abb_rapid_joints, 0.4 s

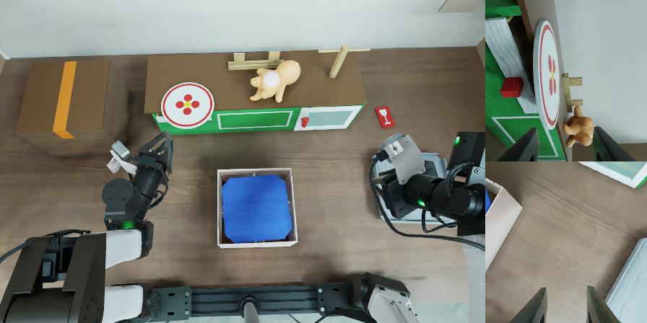R joints -17 59 62 -69 -21 -39, 228 -254 231, 45 23 -86, 45 -89 0, 23. L joints 0 91 12 76 21 -85, 361 196 163, 94 -34 -6, 3 -9 100, 35. Camera 68 28 791, 35 -1 -94, -3 -100 0
T_ROB_R: MoveAbsJ [-16.9,59.0,62.1,-69.4,-20.9,-39.4], vmax, fine, tool0;
T_ROB_R: g_MoveTo 22.6;
T_ROB_L: MoveAbsJ [0.0,90.8,11.8,75.6,21.1,-84.9], vmax, fine, tool0;
T_ROB_L: g_MoveTo 35.3;

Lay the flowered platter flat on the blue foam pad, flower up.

T_ROB_R: g_MoveTo 23.0;
T_ROB_L: MoveAbsJ [-1.8,94.7,12.0,76.8,18.6,-88.3], vmax, fine, tool0;
T_ROB_L: g_MoveTo 35.1;
